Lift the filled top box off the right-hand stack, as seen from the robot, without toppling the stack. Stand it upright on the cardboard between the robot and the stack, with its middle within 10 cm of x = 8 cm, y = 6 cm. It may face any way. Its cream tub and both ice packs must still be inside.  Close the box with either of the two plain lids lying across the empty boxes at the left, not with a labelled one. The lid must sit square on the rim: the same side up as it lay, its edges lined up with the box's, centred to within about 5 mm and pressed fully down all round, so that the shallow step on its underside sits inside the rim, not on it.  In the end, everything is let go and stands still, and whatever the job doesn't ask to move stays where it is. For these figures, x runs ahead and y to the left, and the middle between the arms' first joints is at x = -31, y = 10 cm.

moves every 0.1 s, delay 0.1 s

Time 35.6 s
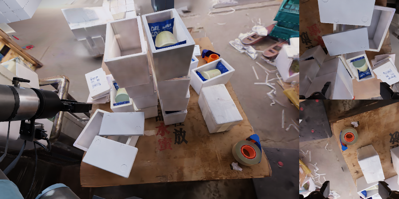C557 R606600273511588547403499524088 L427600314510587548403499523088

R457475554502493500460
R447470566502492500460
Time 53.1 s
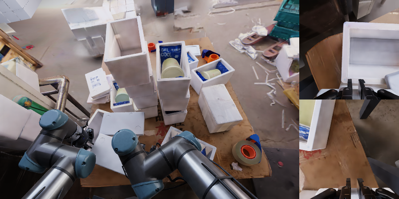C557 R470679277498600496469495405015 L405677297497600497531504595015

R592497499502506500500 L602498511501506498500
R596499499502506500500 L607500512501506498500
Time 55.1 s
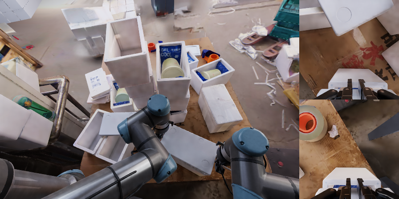C557 R556679277500600500452500412015 L496679309500600501548500588015

L504498499
L504498499
R499504501 L504502500
R499508501 L504506500500501500500
R499516502500501501500 L505514502
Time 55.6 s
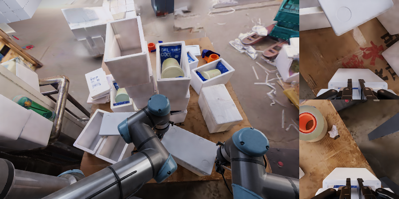C557 R556679277500600500452500412015 L496679309500600500548500588015

R499523502500502502500 L506521504499502501500
R499525502 L506522503
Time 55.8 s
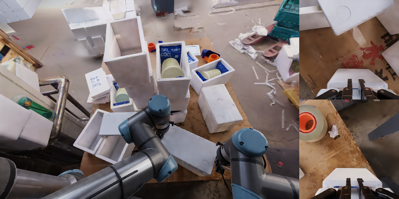C557 R557681277500600500452500413015 L496680309500600501548500587015

R499524502 L505521503
R498520502 L504518501
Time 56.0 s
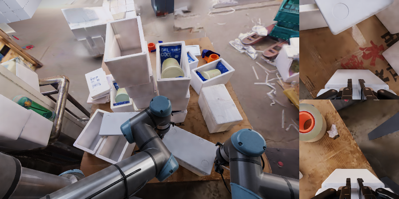C557 R557684277500600499451499413015 L496683310499600500549500587015

R498517501 L503516500
R498514501 L503512499
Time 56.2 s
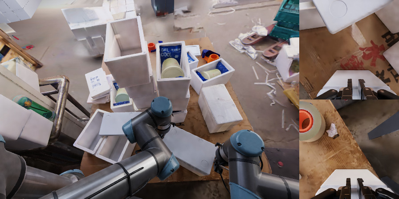C557 R557686278499600499450499413015 L497685310499600500549501587015

R498511501 L503510499
R498507500 L503506499
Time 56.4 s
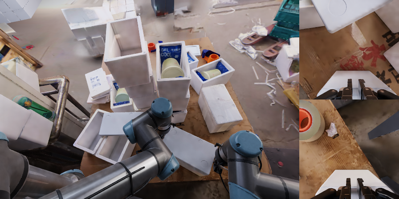C557 R557688278499600499450499413015 L497687310498600500550501587015

R498505500 L503504499
R498503500 L503502499
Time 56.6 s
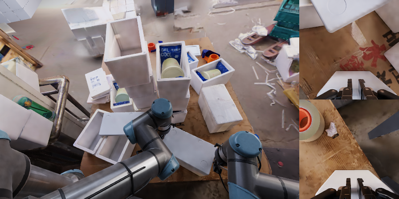C557 R557689278499600499450499413015 L497688310498600500550501587015

R498502500 L502501499
R497501500 L502500498
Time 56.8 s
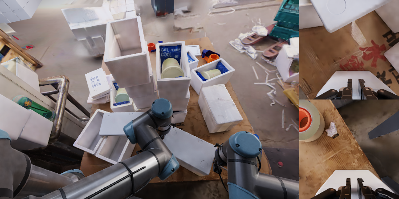C557 R557689278499600499450499413015 L497688311499600500550501587015

R497501500 L502500498
R497501500 L502500498
R497501500 L502500498
R500500499 L500500500
R502500497 L498499501
R505494495 L495494503
R509489494 L492488505
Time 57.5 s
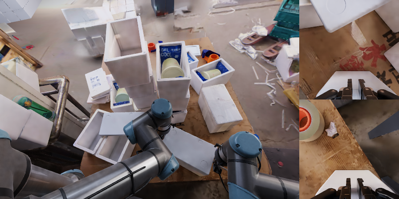C557 R557689278499600500450499413015 L497689311499600500550501587015

R508471494500500501540 L492469505500500500540
R507454496500500501540 L495452504500500500540
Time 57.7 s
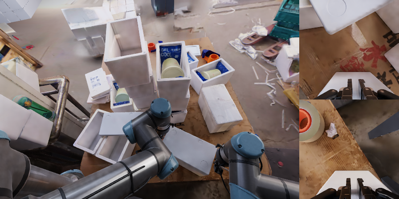C557 R558688277499600499450499413015 L496688311499600500550501587015

R505439498500500500540 L498437503500500500540
R503429499500500500540 L499427502500500500540
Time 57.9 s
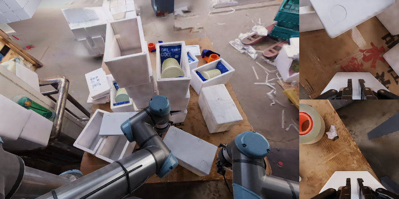C557 R559684276498600499450499413019 L495683312499600499550501587020

R502425499500500500540 L500424502500500500540
R501425499500500500540 L500423501501500500540
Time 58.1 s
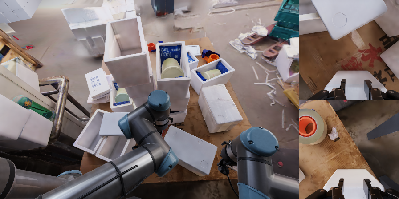C557 R559676277498600499450498413047 L495675312498600499550501587045

R501436499500500500534 L500434501501500499536
R501448499500500500533 L500446500501500499533
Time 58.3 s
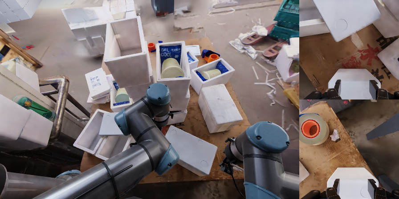C557 R560667277498600499450498413057 L495666312498600500550501587058

R500465499500500500528 L500463500500500499528
R500479499501500500516 L500477500500500500517
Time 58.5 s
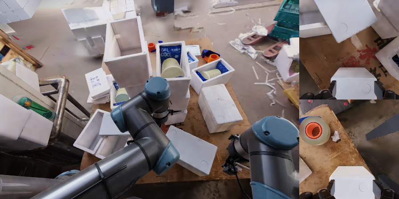C557 R560660276498600499450498413078 L495659312499600500550501587077

R500489500 L500487500500500500505
R500494500 L501492500
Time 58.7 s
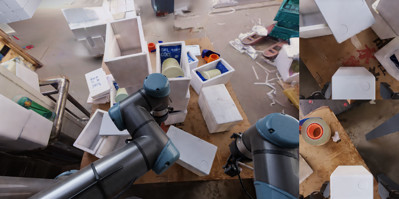C557 R560657276498600499450498413088 L495656312499600500550501587088

R500497500 L501495500
L501496500
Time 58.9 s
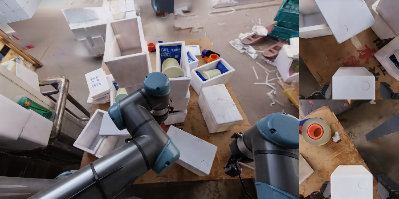C557 R560656276498600499450499413088 L495656312498600500550501587088

L501497500
L501498500
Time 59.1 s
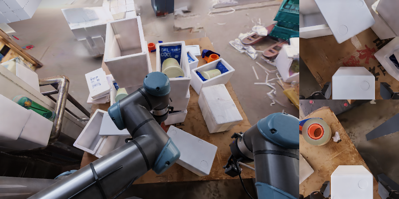C557 R560656276498600500450499413088 L495655312498600500550501587088

L501498500
hold
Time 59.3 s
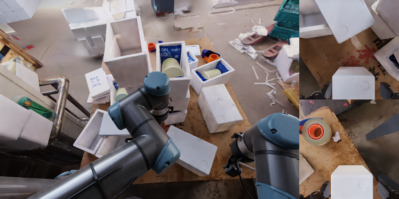C557 R560656276498600500450499413088 L495655312499600500550501587088

hold
hold
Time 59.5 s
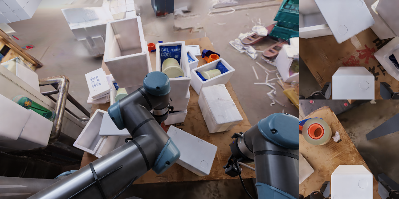C557 R560656276498600500450499413088 L495655312499600500550501587088

hold
hold
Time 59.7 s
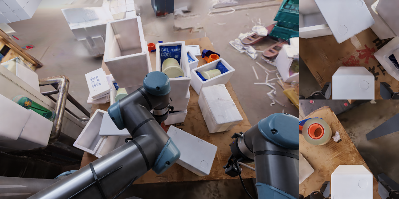C557 R560656276498600500450499413088 L495655312499600500550501587088

hold
hold
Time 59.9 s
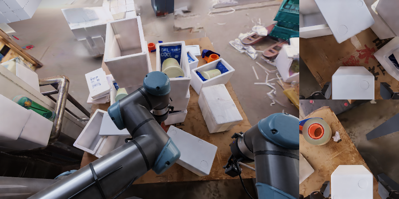C557 R560656276498600500450499413088 L495655312499600500550501587088

hold
hold
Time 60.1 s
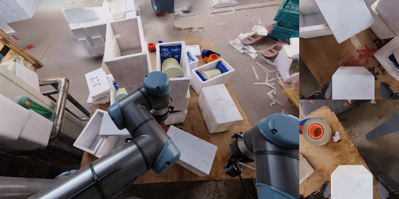C557 R560656276498600500450499413088 L495655312499600500550501587088

done
